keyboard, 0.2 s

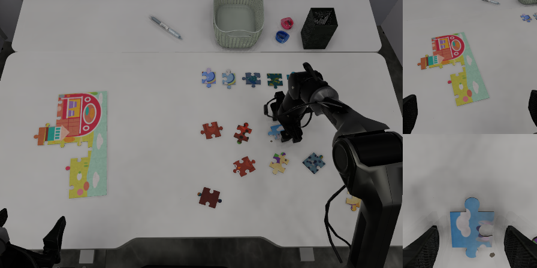R 239 842 414, 0 100 0, 23 0 -97, 59. L -294 618 115, 9 53 84, 99 2 -12, 100. Camera 863, 2 91 42, 100 -2 0

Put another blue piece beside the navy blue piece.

R> d1 f6
